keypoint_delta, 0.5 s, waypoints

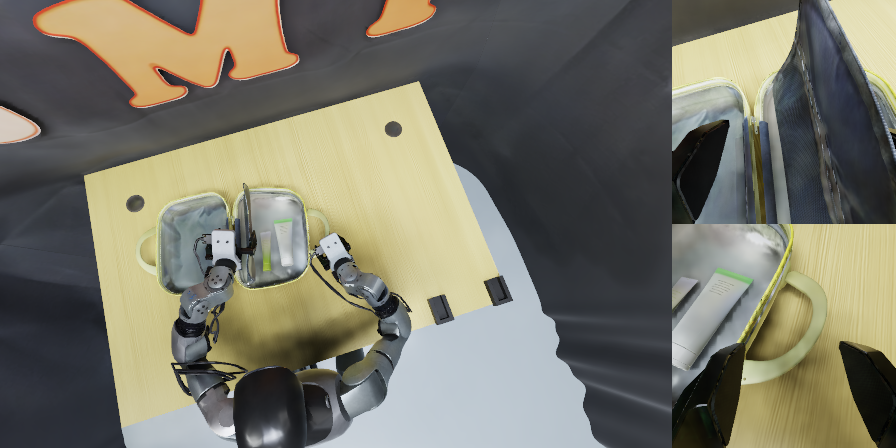R -30 927 153, -41 63 66, 86 3 50, 56. L -259 833 162, 1 56 83, 100 7 -6, 82. Camera 1057, 0 98 22, 100 0 0

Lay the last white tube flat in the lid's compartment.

R574484492482480500483477515 L614557510435526500453480479
